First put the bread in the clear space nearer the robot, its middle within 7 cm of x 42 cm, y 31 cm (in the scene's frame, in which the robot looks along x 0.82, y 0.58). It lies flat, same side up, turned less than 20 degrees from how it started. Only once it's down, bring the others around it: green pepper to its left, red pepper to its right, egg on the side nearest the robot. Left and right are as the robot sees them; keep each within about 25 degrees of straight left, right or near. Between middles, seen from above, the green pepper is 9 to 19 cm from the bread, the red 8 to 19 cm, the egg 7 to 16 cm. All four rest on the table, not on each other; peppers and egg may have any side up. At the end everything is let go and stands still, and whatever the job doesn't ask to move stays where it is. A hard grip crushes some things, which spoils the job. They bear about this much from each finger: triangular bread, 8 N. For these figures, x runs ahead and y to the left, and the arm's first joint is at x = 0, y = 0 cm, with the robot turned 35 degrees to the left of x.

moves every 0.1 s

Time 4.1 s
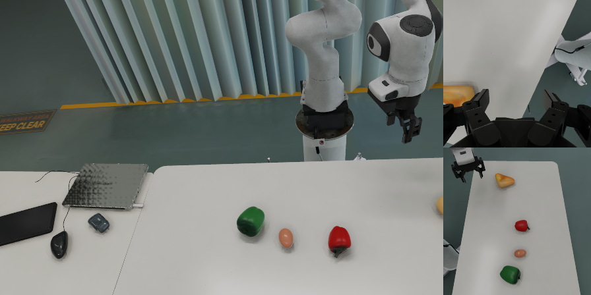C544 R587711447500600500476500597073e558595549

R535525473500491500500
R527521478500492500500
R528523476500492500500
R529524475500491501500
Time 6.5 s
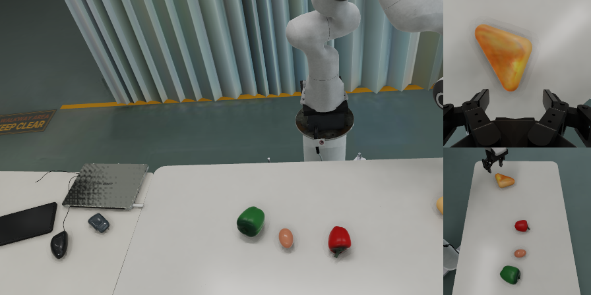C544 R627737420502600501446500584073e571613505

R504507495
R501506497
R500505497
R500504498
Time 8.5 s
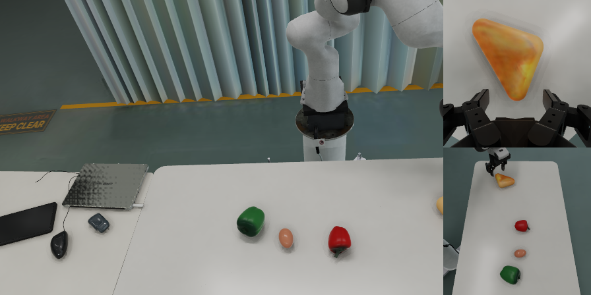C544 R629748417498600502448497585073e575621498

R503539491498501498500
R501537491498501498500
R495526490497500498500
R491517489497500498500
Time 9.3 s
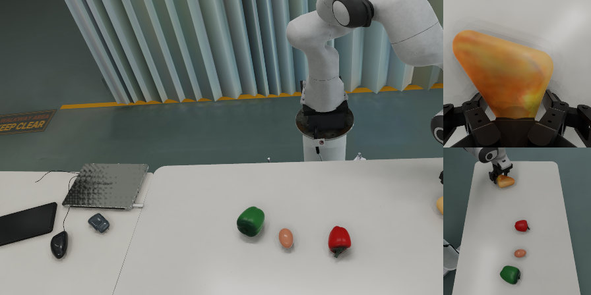C544 R624760414497600502450497587073e575627493

R475499502498498497500
R468499507498497497500
R458498512498497497500
R451495516498497497500
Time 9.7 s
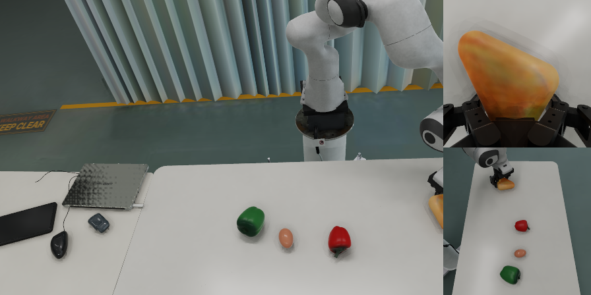C544 R616761414498600502450497587073e572626493

R450493518498497497500
R449492520498497497500
R449491520498497498500
R449491521498497498500
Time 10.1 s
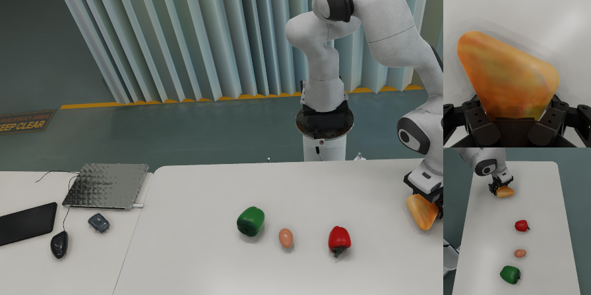C544 R601761417498600502450497587073e566622495

R464491518498497498500
R464491518498497497500
R463492518498497497500
R456492519498497497500
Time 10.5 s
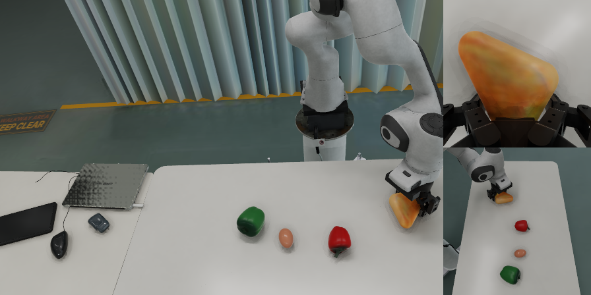C544 R590761420497600502450497586073e561618497

R465493516498498497500
R463492516498498497500
R462492517498498497500
R457493518497498497500
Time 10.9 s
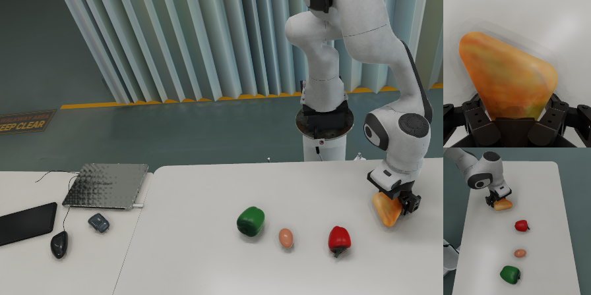C544 R578761422497600503450496586073e557616499

R467493516497498497500
R465493517497498497500
R464492517498498497500
R458492518498498497500
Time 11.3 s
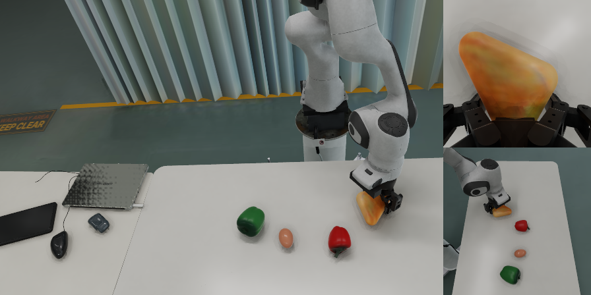C544 R567760425497600503449496586073e553614501

R454492519498499497500
R452493519497499497500
R460493518497499497500
R469493516497498497500
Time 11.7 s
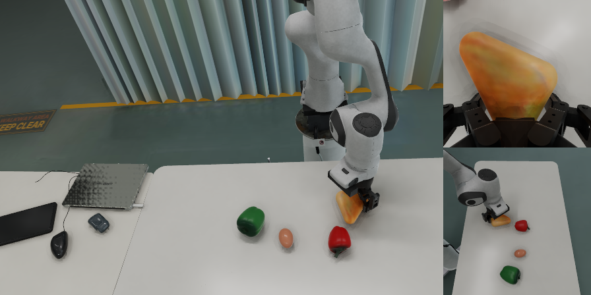C544 R553760428497600503449496586073e548612504

R480493513497498497500
R487493511497498497500
R498492513497499497500
R507490515497499497500
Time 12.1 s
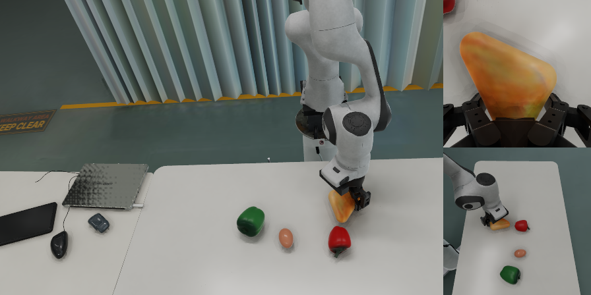C544 R549760430497600503449496586073e546611505

R510478515497499497500
R511466514497499497500
R508446512497499497500
R504430512498499498500
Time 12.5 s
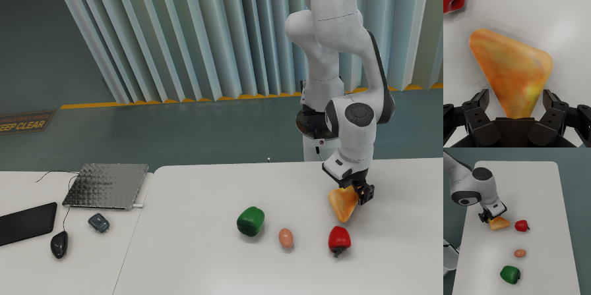C544 R552752430498600501449498586073e548608510

R501442513
R499460514
R499482516499498498500
R500496516500498497500
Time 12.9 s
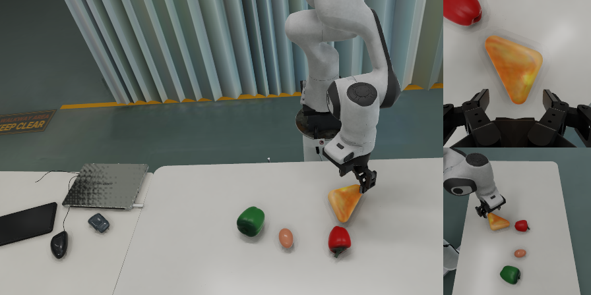C544 R552740430497600500449499586073e550602520

R500501514501498497500
R501500511500498497500
R500498508
R500497504
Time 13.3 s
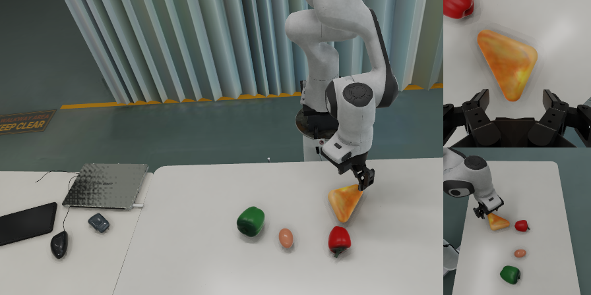C544 R552741433500600502448498586073e550602521

R500496501
R501497499
R501499498
R501501498
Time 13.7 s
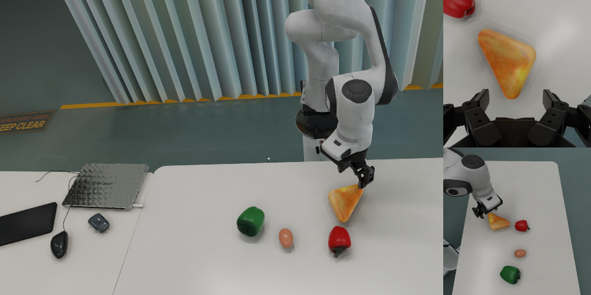C544 R552739434500600500448500585073e550601523

R500502498
R500502499
R500502499
R500502499
R500502499
R500502499
R500502499
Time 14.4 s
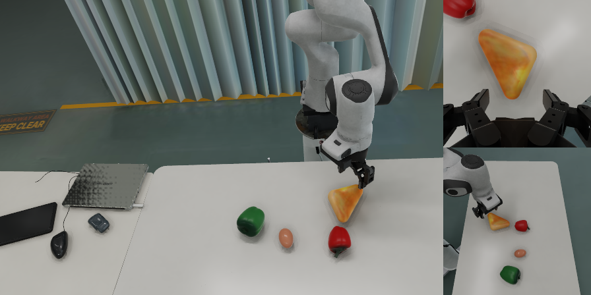C544 R552739434500600500448500585073e550601523

R494500485501494500512
R489497471501488500512
R484497460501482500508
R481499455502478500500
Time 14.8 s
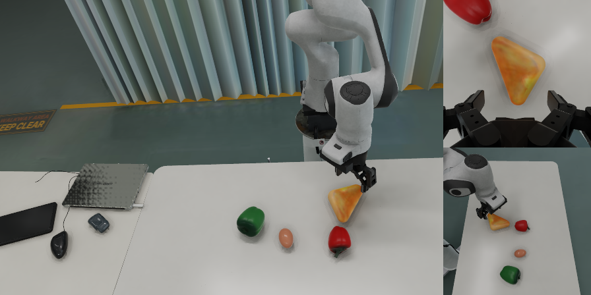C544 R550738428500600498438502579085e549602520

R481502456503475501500
R481504458503474501500
R482505460503473502500
R483504461504473502500
